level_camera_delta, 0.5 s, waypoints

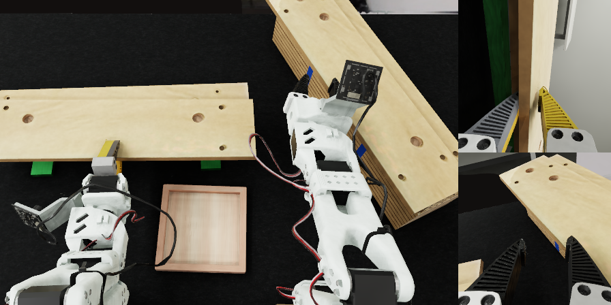R 130 435 304, 2 33 94, 99 15 -8, 26. L -133 476 230, -4 27 96, -1 -96 27, 10. Camera 573, 3 90 43, 100 -3 0

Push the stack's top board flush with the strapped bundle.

R500500500500500500498 L500476504505500500490
